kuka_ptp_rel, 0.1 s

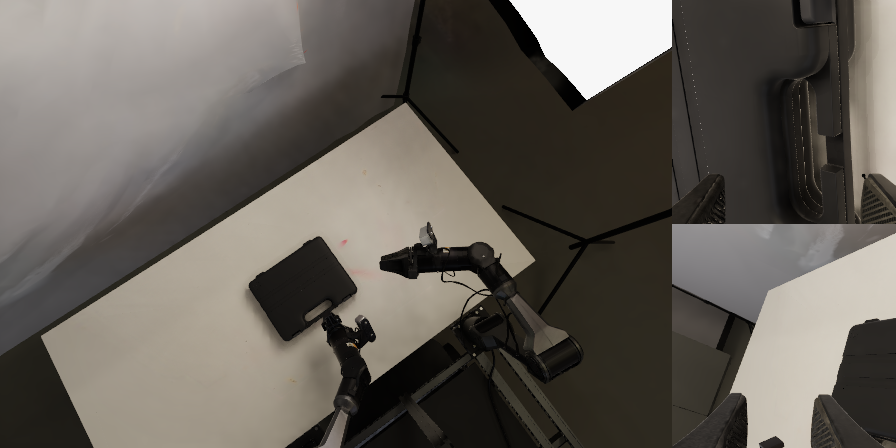R joints -9 72 -45 84 60 -46, 305 -153 320, 56 79 -25, 29 -47 -83, 24. L joints -61 98 -52 53 37 -5, 270 34 113, 62 -10 -78, -77 10 -63, 50. Camera 245 38 1342, 20 -14 -97, -58 -81 0

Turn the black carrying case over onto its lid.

R: GRIP(22.7)
L: PTP_REL {A1 0.01, A2 0.11, A3 0.13, A4 0.19, A5 -0.20, A6 -0.22}
L: GRIP(50.2)
